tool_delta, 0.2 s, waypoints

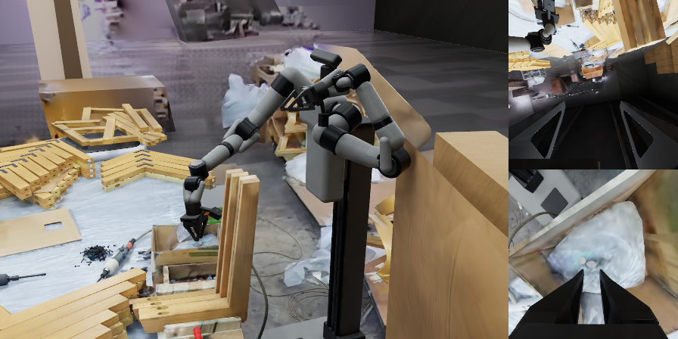R -200 895 1752, 12 99 -9, -36 -4 -93, 25. L 104 407 1677, -88 38 -28, 21 -22 -95, 89. Camera 1006, 0 34 94, 100 0 0

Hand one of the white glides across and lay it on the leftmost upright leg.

R500499503500500499500
